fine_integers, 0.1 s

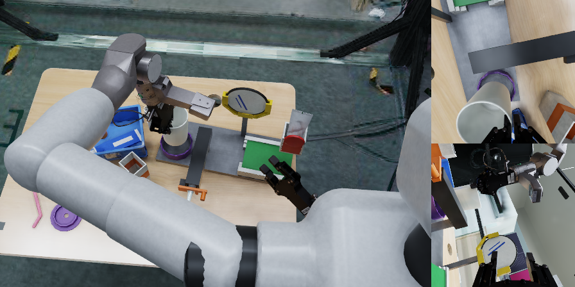R 328 138 186, 63 73 25, -1 -32 95, 41. L 425 392 155, -2 -14 -99, -96 27 -2, 4. Camera -147 225 1115, 49 4 -87, 8 -100 0
32839,13849,18581,7586,15368,21401,4130,42482,39200,15462,18390,-24207,1534,399

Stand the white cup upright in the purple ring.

32840,13853,18579,7599,15383,21379,4244,42270,39375,15211,18414,-24178,1455,0
